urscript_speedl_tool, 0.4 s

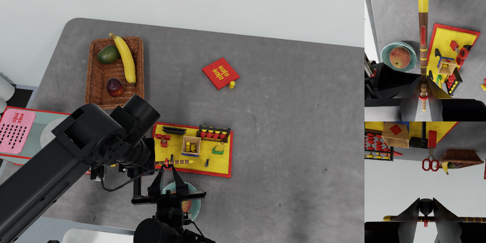R -34 588 116, -7 29 95, -100 3 -9, 19. L -70 558 124, 26 97 1, -5 0 100, 7. Camera 765, 0 92 38, 100 0 0

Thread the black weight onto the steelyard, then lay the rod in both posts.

speedl(in_tool([0.000, 0.000, 0.000, 0.01, 0.00, -0.01]), a=5) # right
rq_move(156) # right
speedl(in_tool([0.000, 0.000, 0.000, 0.00, 0.00, 0.00]), a=5) # left
rq_move(255) # left
